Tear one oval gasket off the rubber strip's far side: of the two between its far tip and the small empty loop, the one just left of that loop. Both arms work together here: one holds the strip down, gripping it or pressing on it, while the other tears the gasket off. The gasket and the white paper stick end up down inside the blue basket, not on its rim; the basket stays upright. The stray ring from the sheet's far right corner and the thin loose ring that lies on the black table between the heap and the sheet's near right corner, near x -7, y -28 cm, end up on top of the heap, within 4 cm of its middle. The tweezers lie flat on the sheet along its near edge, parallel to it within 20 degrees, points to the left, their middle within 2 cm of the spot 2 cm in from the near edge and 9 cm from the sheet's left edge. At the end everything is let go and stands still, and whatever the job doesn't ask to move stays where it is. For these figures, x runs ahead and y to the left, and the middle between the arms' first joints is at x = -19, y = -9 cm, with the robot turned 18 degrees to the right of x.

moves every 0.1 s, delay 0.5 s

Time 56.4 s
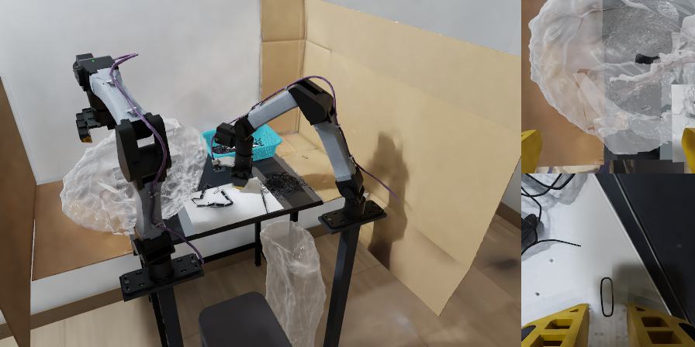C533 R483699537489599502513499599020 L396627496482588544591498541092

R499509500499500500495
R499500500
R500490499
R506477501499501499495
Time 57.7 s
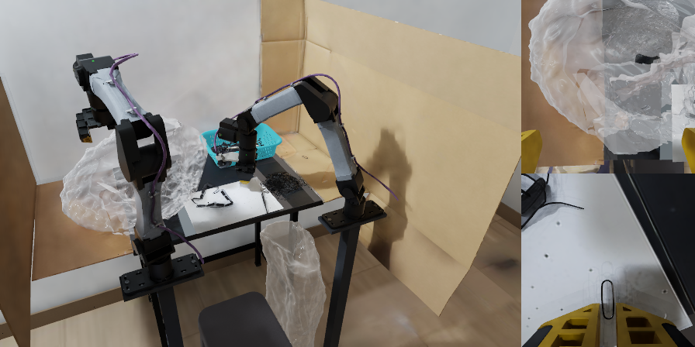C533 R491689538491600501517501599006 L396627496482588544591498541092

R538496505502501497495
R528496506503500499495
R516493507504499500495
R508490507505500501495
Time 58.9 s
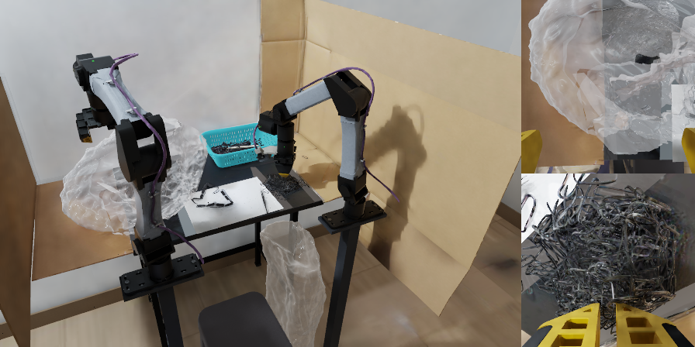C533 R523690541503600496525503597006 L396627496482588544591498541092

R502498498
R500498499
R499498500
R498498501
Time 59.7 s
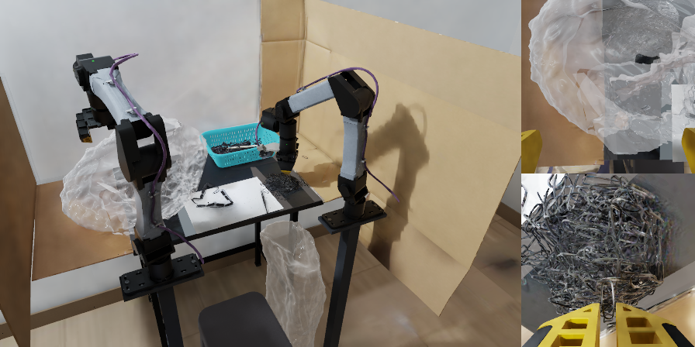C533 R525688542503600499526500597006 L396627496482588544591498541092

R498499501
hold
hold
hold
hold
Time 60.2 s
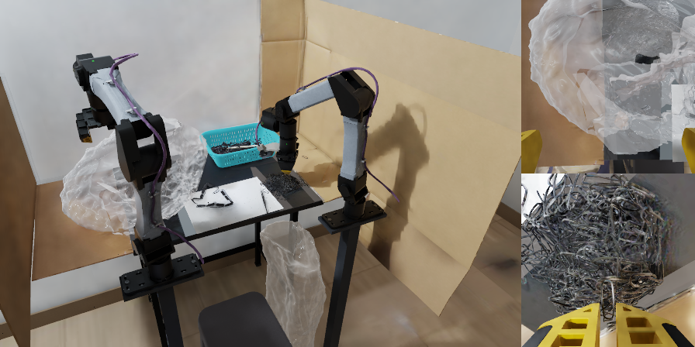C533 R525688542503600499526500597006 L396627496482588544591498541092

hold
R499500500500500500517
R500500500500500500517
R500500500500500500513
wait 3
R500492498
R499484496
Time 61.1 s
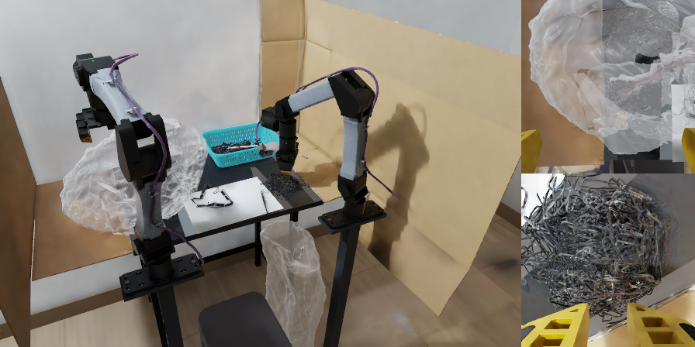C533 R525688543503600499526500597021 L396627496482588544591498541092

R497483478500502500500
R495486460500504500500
R495499446499506499500
R499514442497508497500
R504526452496510495500
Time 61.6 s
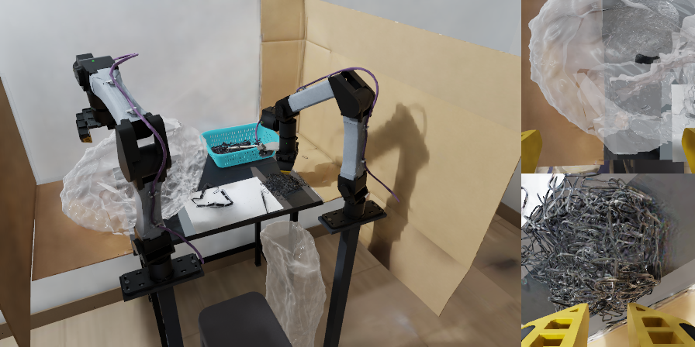C533 R524687543503600499526500597021 L396627496482588544591498541092

R503530463497511496500
R499526476500510499500
R496521484501508501500
R495514491501506502500
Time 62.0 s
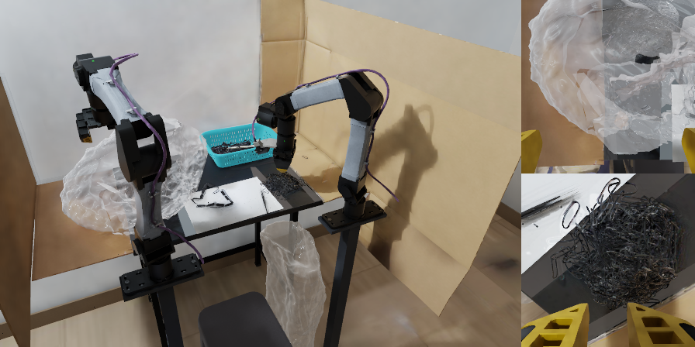C533 R521681533499600502525498597021 L396627496482588544591498541092

R496510496501505502500
R498509497500504502500
R500509497
R501508496
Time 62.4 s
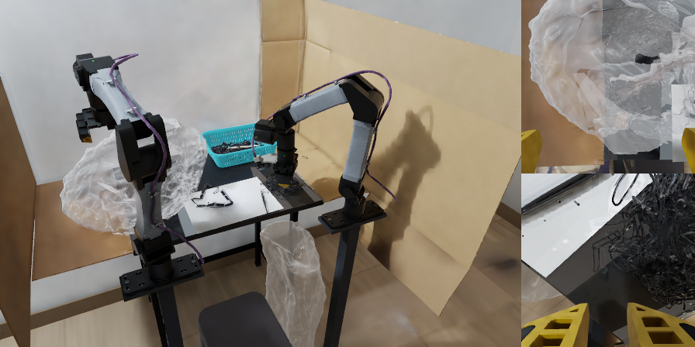C533 R522687521505600499530500595021 L396627496482588544591498541092

R501507496
R500506497
R499503498
R498501499
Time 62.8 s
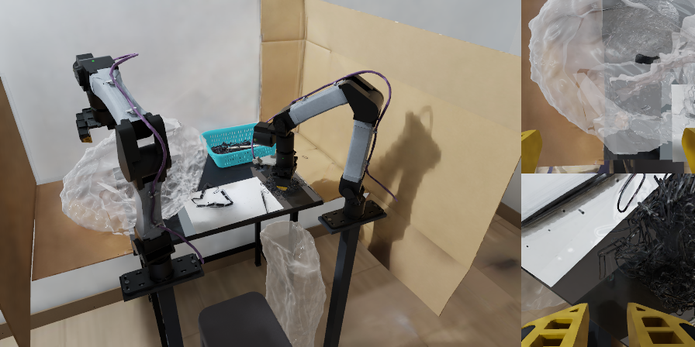C533 R521689521503600500533499594021 L396627496482588544591498541092

hold
hold
hold
hold
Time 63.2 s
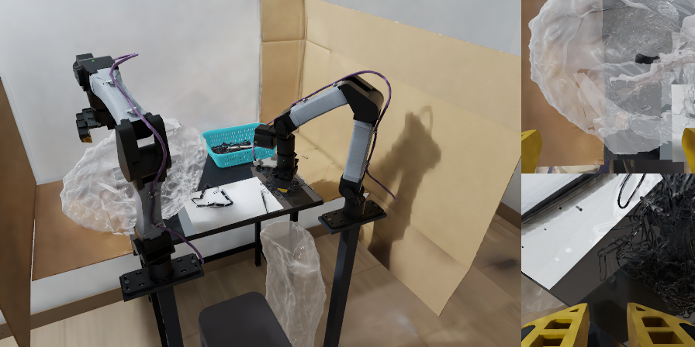C533 R522690520503600500535499594021 L396627496482588544591498541092

R500510498500499499500
R498520497
R498525498
R497526500500499499500
R497519502
R497512502
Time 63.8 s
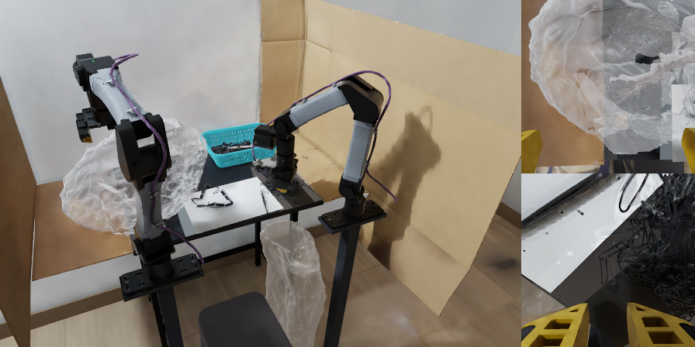C533 R521691520502600500535499594021 L396627496482588544591498541092

R498508502
R500507501
R502507500
R502506500
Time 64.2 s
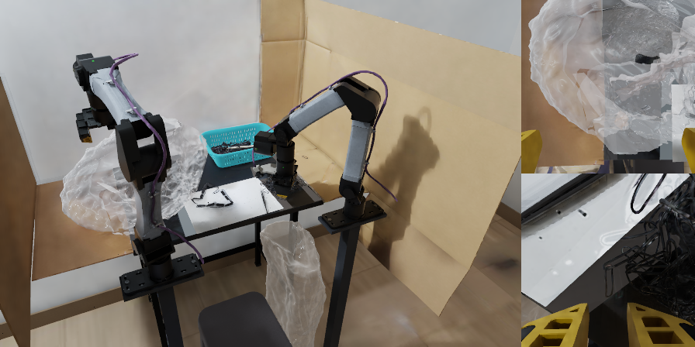C533 R521696519502600500534499594021 L396627496482588544591498541092

R502504500
R501503500
R501505500
R501507500
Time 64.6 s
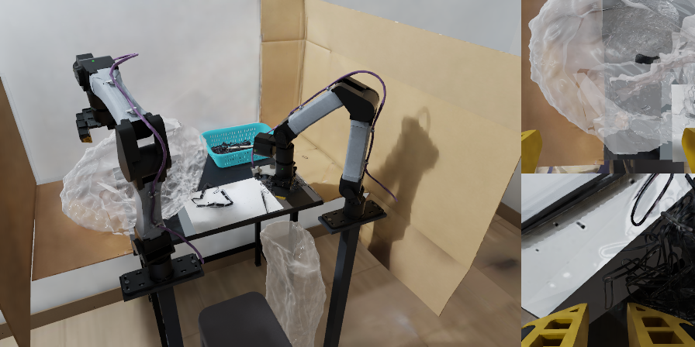C533 R520698519501600500534499594021 L396627496482588544591498541092

R500510500
R500511500
R502510499
R502510499
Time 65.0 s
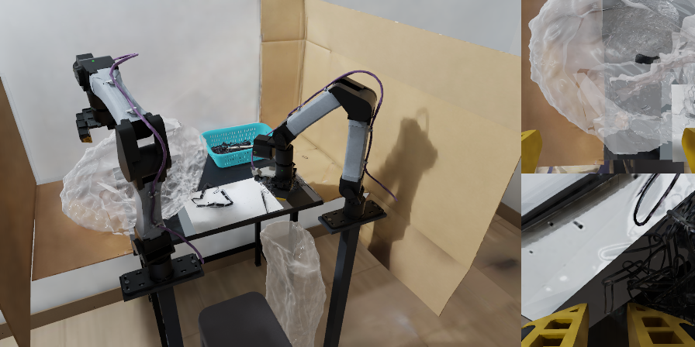C533 R520699519502600500534499594021 L396627496482588544591498541092

R502510499
R502510499
R502510499500500499478
R502510499500499499478
R503510499499500499493
R504507498
R504507498
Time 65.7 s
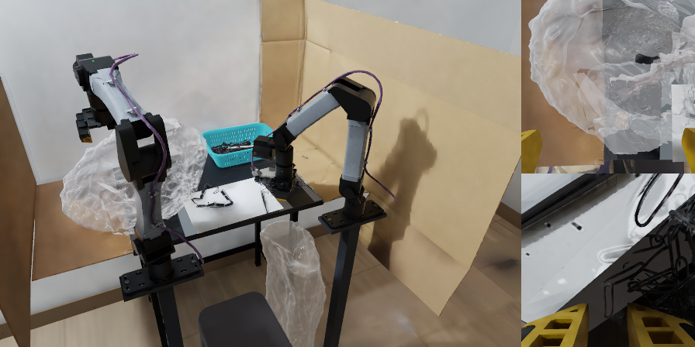C533 R520700519503600500534499594021 L396627496482588544591498541092

R504507498
R504507499
R504507499
R504507499
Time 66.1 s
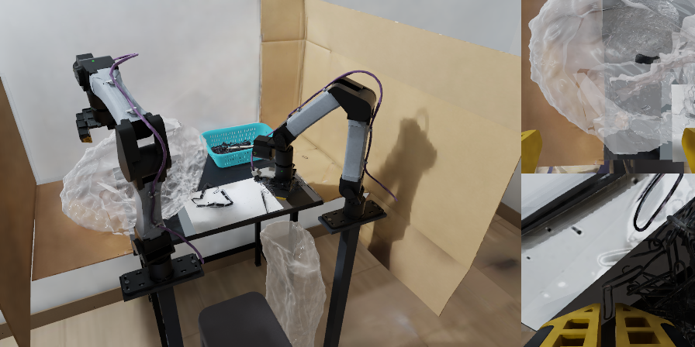C533 R520700519502600500534499594005 L396627496482588544591498541092

R504507499
R504497499
R504487499
R504474501499504498496
R503462504500508499496
R502450515500521500496
R504445523501532501496
R510457534500540499496
R515470538499541498496
R516486535498536497496
R513498531497530497496
R508506522498519498496
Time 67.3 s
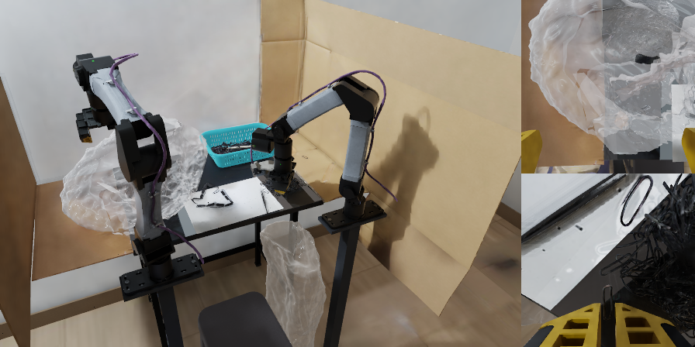C533 R519692521502600500542499591005 L396627496482588544591498541092

R505508516499511499496
R500502511500505501496
R498499509501504501496
R498498506500503501496
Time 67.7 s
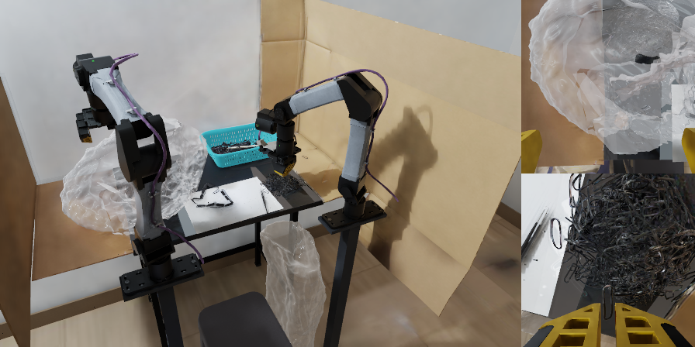C533 R521685534501600500573499568005 L396627496482588544591498541092

R499497505
R498496506
R499496506
R498496505
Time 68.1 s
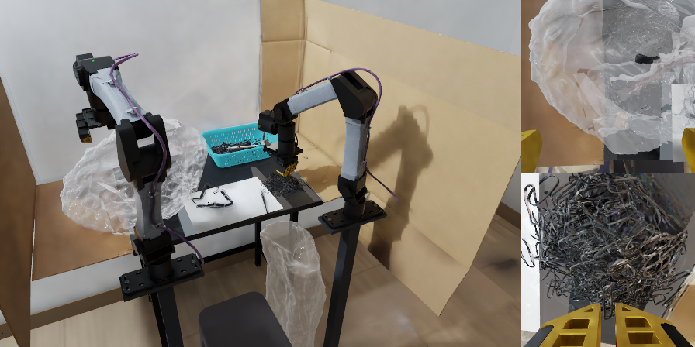C533 R523688537504600498580498560005 L396627496482588544591498541092

R497496504
R497497502
R499498501
hold
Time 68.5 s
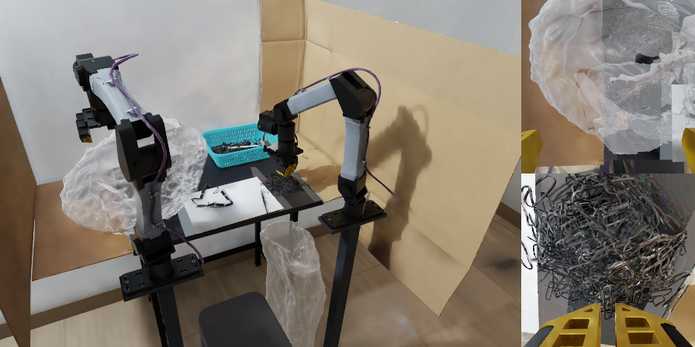C533 R523688538504600498580498560005 L396627496482588544591498541092

hold
hold
hold
R501500499500500500518
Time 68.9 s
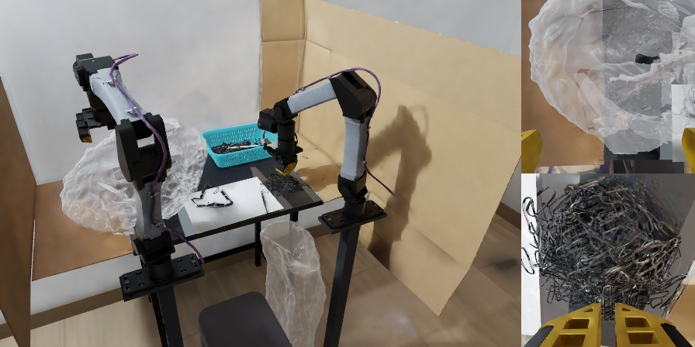C533 R522687539503600499581499558005 L396627496482588544591498541092

R501500499500500500518
R501500499500500500514
hold
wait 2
R499491496500501500500
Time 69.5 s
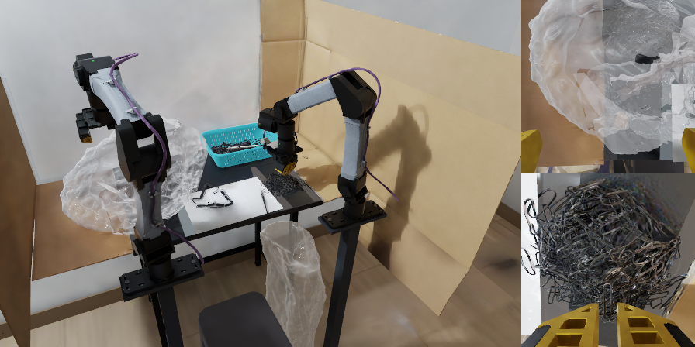C533 R522687539503600499581499558014 L396627496482588544591498541092

R496482493500503500500
R483481476500512500500
R471483460500520500500
R464493446500526500507
